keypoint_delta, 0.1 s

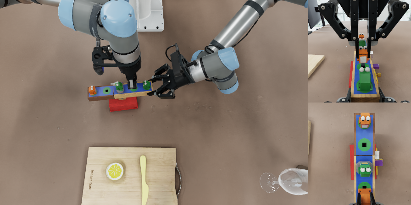R -49 650 357, 5 100 0, -11 0 99, 18. L 10 706 365, -85 51 -10, -11 1 99, 49. Camera 803, 4 92 39, 100 -4 0

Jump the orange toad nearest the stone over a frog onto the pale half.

R496504501499499516503500480 L500500500505500460496501540
